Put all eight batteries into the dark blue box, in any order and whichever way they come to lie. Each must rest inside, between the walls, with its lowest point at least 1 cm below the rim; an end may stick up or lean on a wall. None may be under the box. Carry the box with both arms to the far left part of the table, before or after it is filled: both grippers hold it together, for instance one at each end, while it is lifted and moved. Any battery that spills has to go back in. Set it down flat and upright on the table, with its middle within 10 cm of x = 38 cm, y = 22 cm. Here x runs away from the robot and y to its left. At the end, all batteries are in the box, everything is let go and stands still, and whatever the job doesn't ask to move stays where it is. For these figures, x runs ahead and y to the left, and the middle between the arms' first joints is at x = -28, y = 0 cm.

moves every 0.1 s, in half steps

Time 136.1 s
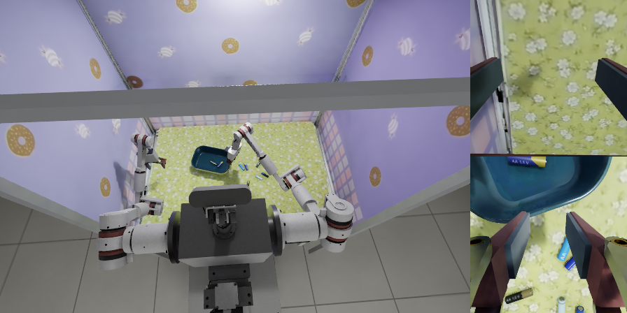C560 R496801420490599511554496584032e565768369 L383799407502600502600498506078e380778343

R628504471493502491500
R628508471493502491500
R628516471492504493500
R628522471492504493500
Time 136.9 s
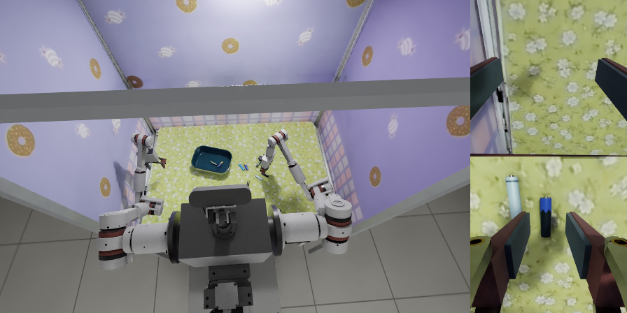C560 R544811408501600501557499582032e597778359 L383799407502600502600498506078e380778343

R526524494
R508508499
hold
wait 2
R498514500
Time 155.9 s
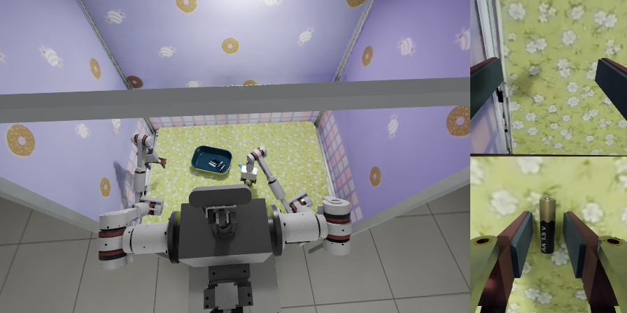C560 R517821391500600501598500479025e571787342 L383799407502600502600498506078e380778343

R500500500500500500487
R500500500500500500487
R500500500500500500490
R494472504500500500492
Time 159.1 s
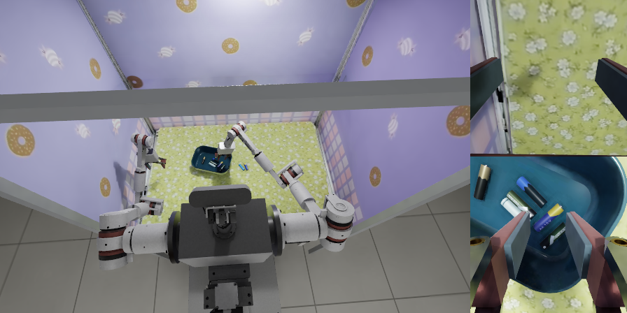C560 R477803426479597513597519518032e559763372 L383799407502600502600498506078e380778343

R639484488492452473500
R621512488494456476500e549502511
R601536493494460478500e536512496
R555556490493470483500
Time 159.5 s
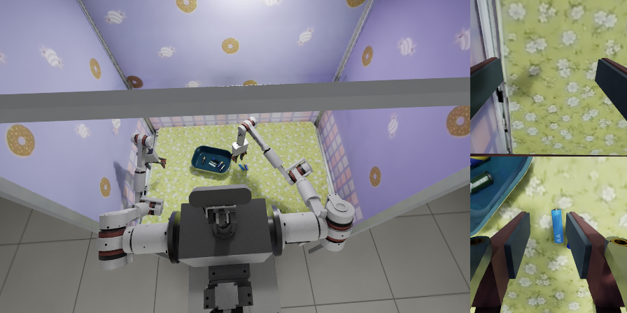C560 R504806424496600502586502551032e570762376 L383799407502600502600498506078e380778343

R520564497497480488500
R504540498498490494500
R502512498
hold
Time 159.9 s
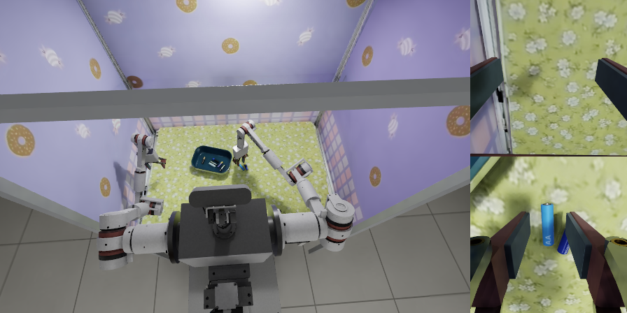C560 R506813423501600500582499557032e571763375 L383799407502600502600498506078e380778343

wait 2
R494516498500498500500
R492530497500496500500
R496534496500496500500
R500532496500496500500
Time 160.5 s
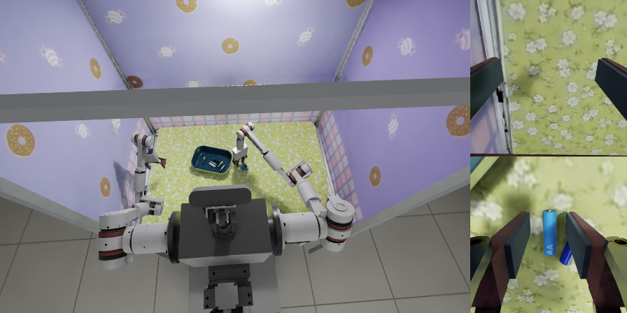C560 R505818424500600501581499559032e571765374 L383799407502600502600498506078e380778343

R502526498
R502520498e491516483
R502510498e491512485
R498504496
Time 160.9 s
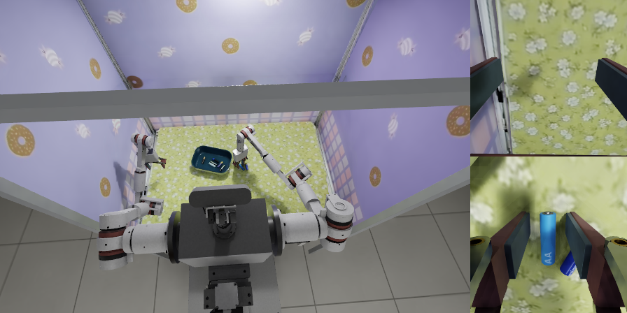C560 R506822424501600501581499559032e570767371 L383799407502600502600498506078e380778343

hold
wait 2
R500500500500500500494
R500500500500500500494
R500500500500500500487
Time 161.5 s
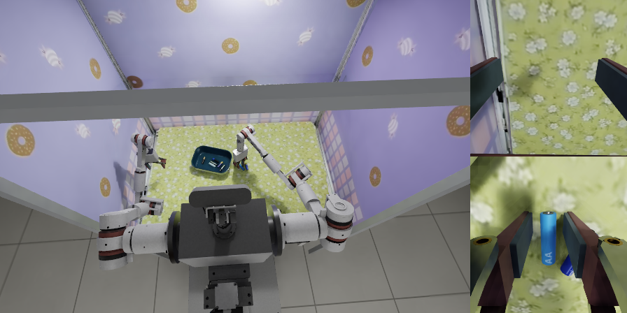C560 R506822423501600501581499559027e570767371 L383799407502600502600498506078e380778343

R500500500500500500487
R500500500500500500487
R500500500500500500490
R500472500500500500492e488498499
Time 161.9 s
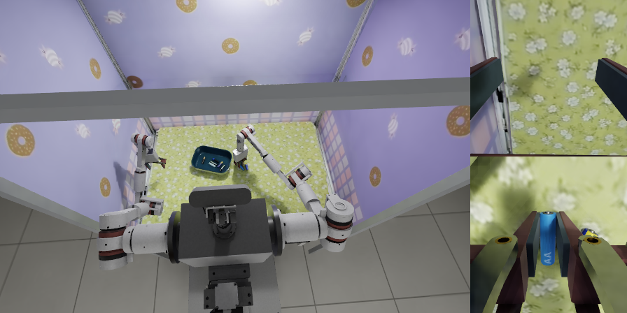C560 R506822423501600501581499559013e570767371 L383799407502600502600498506078e380778343

R500446500500500500495e484490505
R480414501500500502495
R470394504500500500504
R427416507506500504500
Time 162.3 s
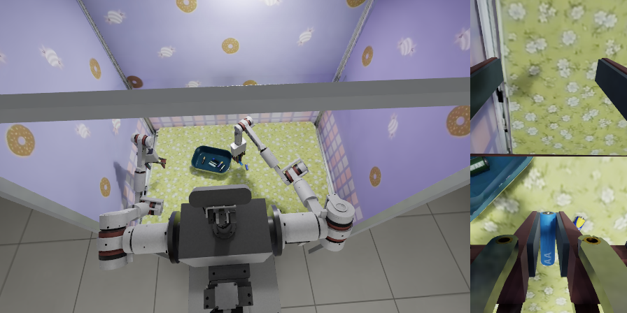C560 R503806423501600500581499559013e565762375 L383799407502600502600498506078e380778343

R391448509509500509500
R377480506511498513500
R373498507513498515500e426490475
R373518503513500515500e430498467
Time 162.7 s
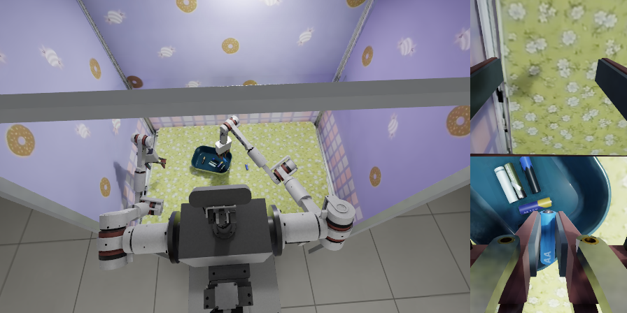C560 R479799426493599509581501559011e550756374 L383799407502600502600498506078e380778343

R372528501513500515504
R390540500513498513500
R404550499511498513504
R442552498505500508500
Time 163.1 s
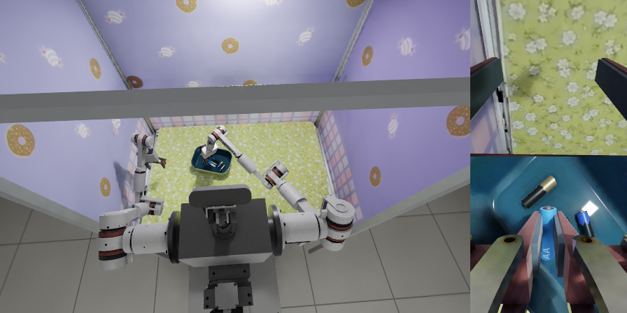C560 R453808427481596519580504560009e540757368 L383799407502600502600498506078e380778343

R472548496
R490528499500500500504
R496508498
hold
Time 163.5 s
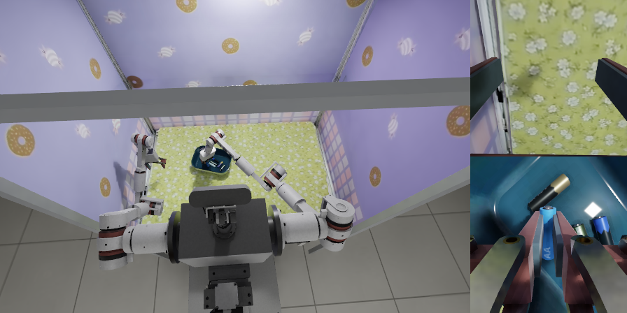C560 R451814427481596519580504560009e538758366 L383799407502600502600498506078e380778343

hold
R500500500500500500504
hold
hold
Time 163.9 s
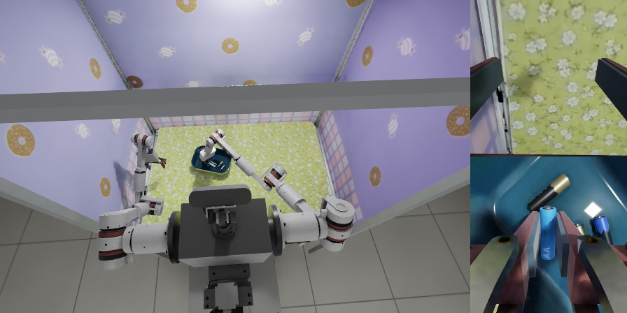C560 R451814427481596519580504560013e538758366 L383799407502600502600498506078e380778343

R500498500500500500521
R500498500500500500521
R524482498498502500516
R548464497498504498500
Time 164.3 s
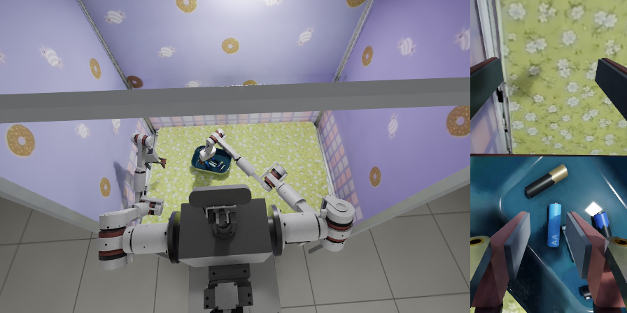C560 R452812426480596519580505560032e539758366 L383799407502600502600498506078e380778343

R586458496494510496500
R619456492490514493500
R633462493489518491500
R635468493489520489500
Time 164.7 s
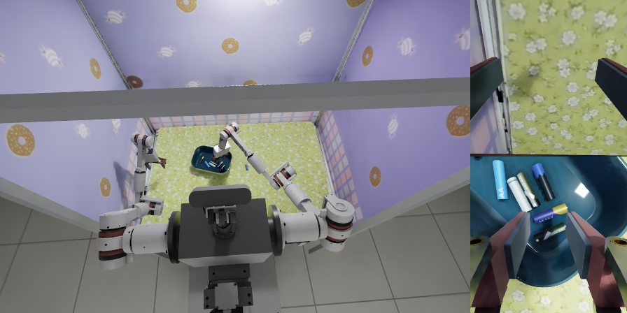C560 R478802424488598513586504550032e552762369 L383799407502600502600498506078e380778343

R637482493487520489500
R637492493487520489500
R629516493489520491500
R621538492489518491500
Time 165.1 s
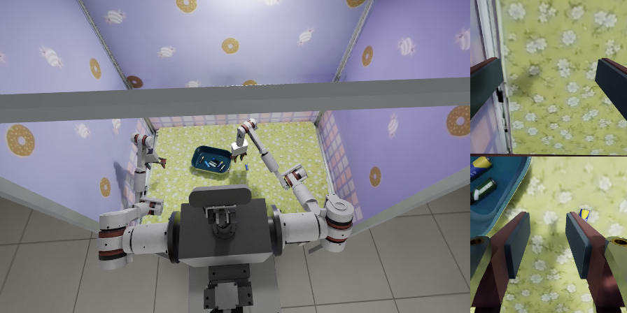C560 R506803422497600505593501537032e564767370 L383799407502600502600498506078e380778343

R581556494490512493500
R538560499494510496500
R514536497496506498500
R504510498
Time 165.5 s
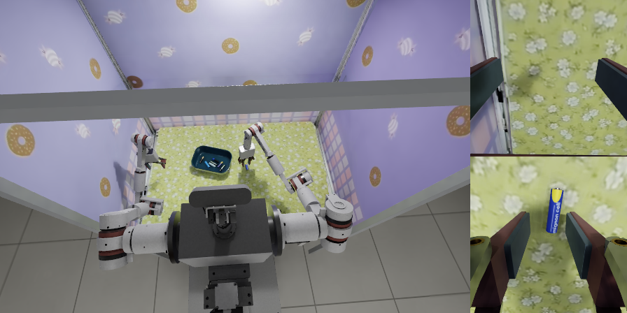C560 R515812421500600500595500531032e571771367 L383799407502600502600498506078e380778343

hold
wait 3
R506516502500508500500
R512532507500516500500
R510538503500516500500
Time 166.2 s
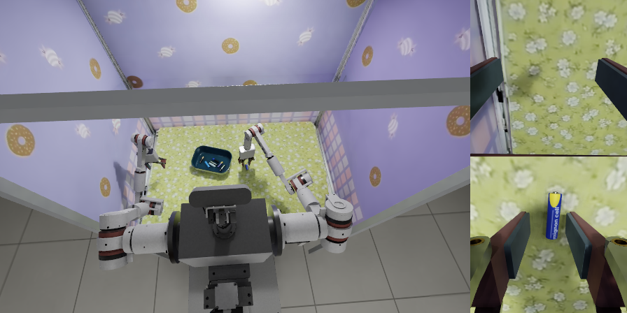C560 R515816422500600501597500525032e571772366 L383799407502600502600498506078e380778343

R506536498500514500500
R504528496500508500500
R502520496
R502510498
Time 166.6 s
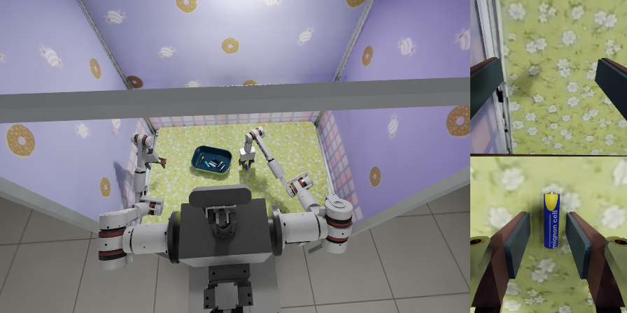C560 R515821421499600501598500520032e571774364 L383799407502600502600498506078e380778343

hold
hold
hold
R500500500500500500494
R500500502500500500494
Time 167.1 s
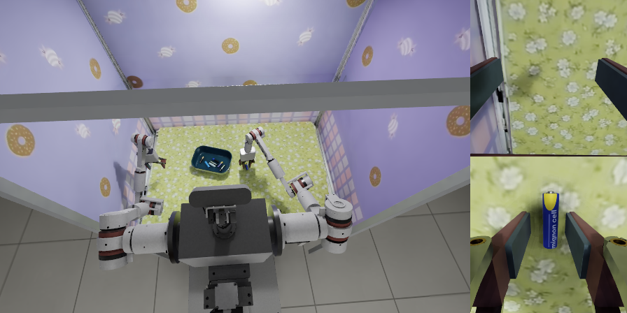C560 R516821421499600501598500520029e572774363 L383799407502600502600498506078e380778343

R500500500500500500487
R500500500500500500487
R500500500500500500487
R500500500500500500490
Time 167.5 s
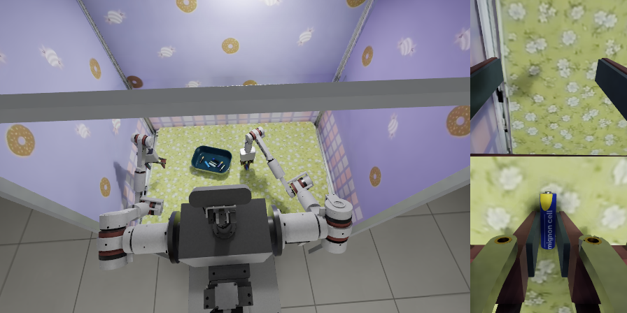C560 R516821421499600501598500520013e571774364 L383799407502600502600498506078e380778343

R494472502500500500492
R490444503500500500495
R457420513506500504495
R427408519509500509504
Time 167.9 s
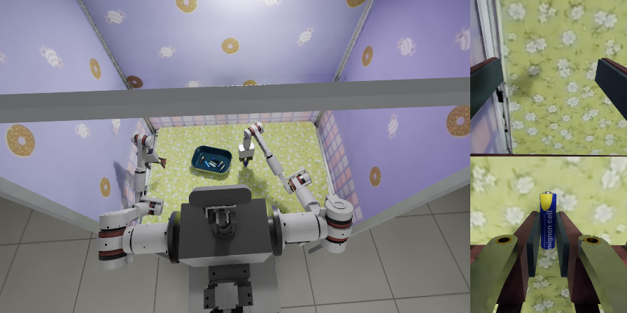C560 R511810423499600503598501519013e568770367 L383799407502600502600498506078e380778343

R396426527515498515500
R380450530519498517500
R372478527519500519500
R370496529519500519500
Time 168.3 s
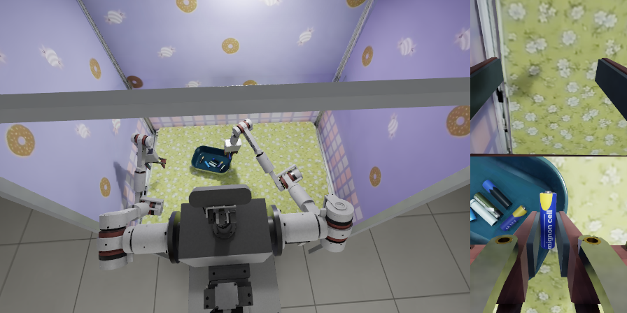C560 R486800430485597517597512520013e556766368 L383799407502600502600498506078e380778343

R372512527519500517500
R374524525519498517500
R388544520515498517500
R403558517513500515500
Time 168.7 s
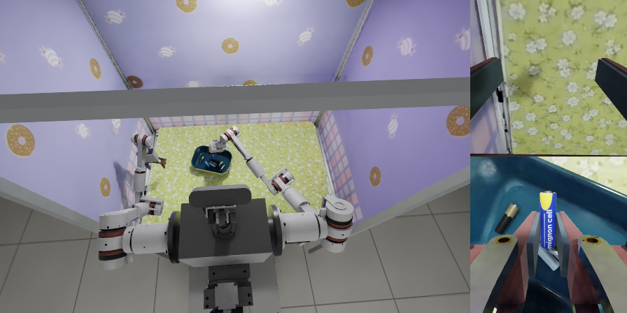C560 R461807437472591530595522523013e547766364 L383799407502600502600498506078e380778343

R439558508507500509500
R470552500e504504498
R488528499e510500507
R500506502
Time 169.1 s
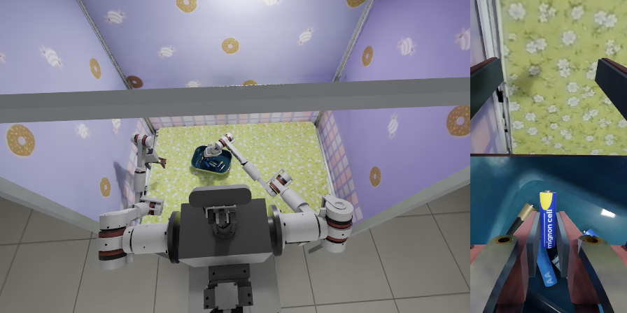C560 R453815436470590531594524524013e545767362 L383799407502600502600498506078e380778343

R500500502
hold
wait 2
R500500500502500500524 L519500511502504498460
R500500500502500500524 L537502521504506496460
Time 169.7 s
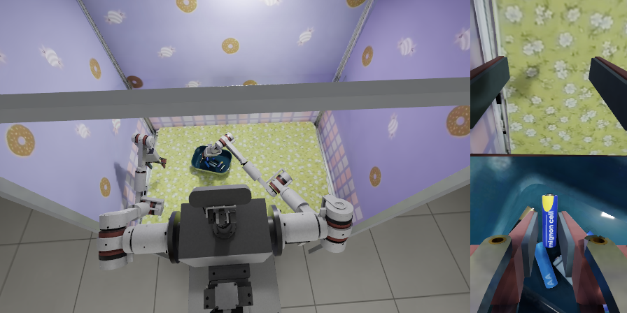C560 R453815437469590531594524524025e546767362 L386799409502600503600497505060e382778344

R515484493500500500519 L564502536508510495467
R529468486e531506512 L585504548513514493486
R558460474502510498500e550520505 L597504551515516493500
R585458464504518496500 L599504553515516491500
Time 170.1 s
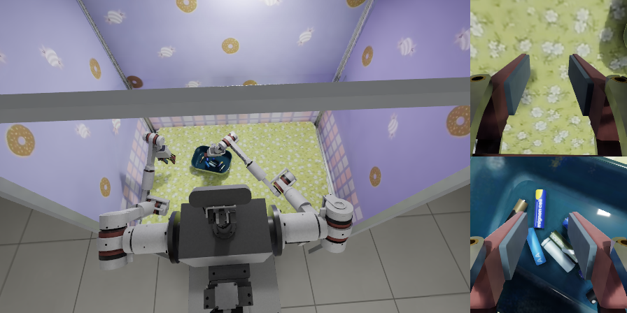C560 R462807432471590534595523519036e552769362 L404800419509599512599492494036e388778346

R597462459504528494500 L599506553515518491500
R601466455505538492500 L599506553515518491500
R593476456505540492500 L589508546513516493500
R585484460505540492500 L581508542511514493500
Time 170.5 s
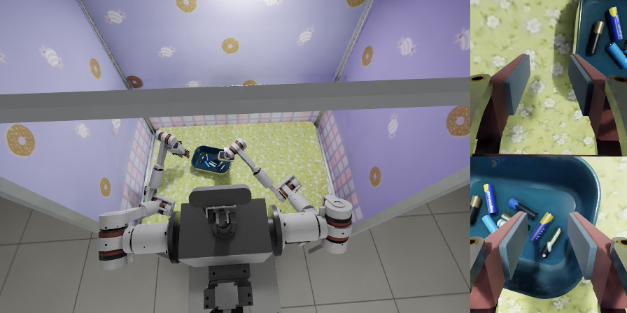C560 R482801423487590542598518492036e558775358 L423801430517596521597487481036e395778347

R562500468505532492500e517512489 L560510532506508494500
R542512479504524494500e515510493 L543510523504504498500
R523510492502512496500 L521506511
R504502496 L506502500
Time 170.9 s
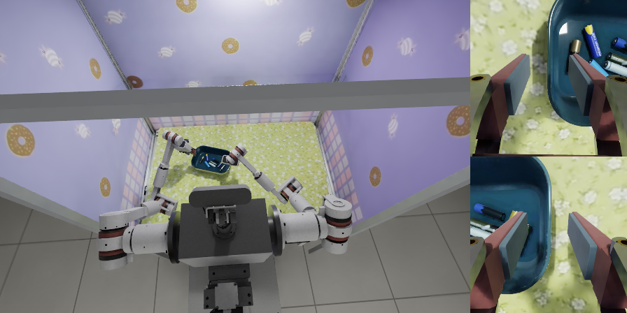C560 R490802420497590544596514478036e560777356 L431803434519595523596486477036e398777348

hold
hold
R500518504 L504518502
R499536508 L506536506
R501540508 L506542504
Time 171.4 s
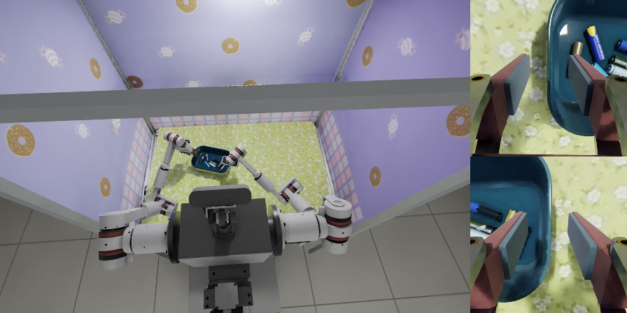C560 R490806420497590544597514478036e561778355 L432806435519595523596486477036e398778347

R499536508 L506538502
R500528506 L506530500e482504495
R500520504 L504522500e480502499
R500510502e510498507 L500510500
